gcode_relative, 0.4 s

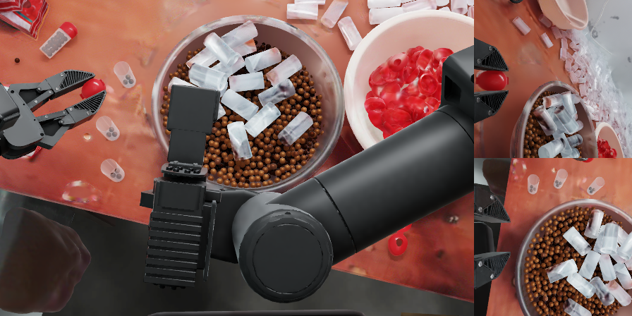R 288 80 184, 31 9 -94, -9 -99 -12, 39. L 452 244 146, 62 -61 -50, -78 -57 -27, 27. Camera 149 -2 864, 27 4 -96, 2 -100 -3

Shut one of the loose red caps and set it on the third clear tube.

T1 G91 G1 X-14.0 Y-82.8 Z-50.3 A-9.8 B4.2 C10.1 S39.3
T2 G91 G1 X18.7 Y11.3 Z-21.9 A1.5 B9.5 C3.6 S20.7
